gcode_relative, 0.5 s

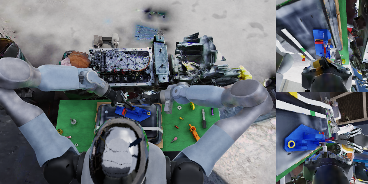R 369 10 626, 0 88 -48, 13 48 87, 13. L 323 4 657, -21 -71 -67, 96 -28 -1, 6. Camera -28 -38 1726, 38 1 -92, 6 -100 1

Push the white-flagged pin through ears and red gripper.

T1 G91 G1 X-6.0 Y1.5 Z0.2 A0.0 B0.0 C0.0 S0.0
T2 G91 G1 X-0.9 Y-0.2 Z-0.2 A0.0 B0.0 C0.0 S0.0
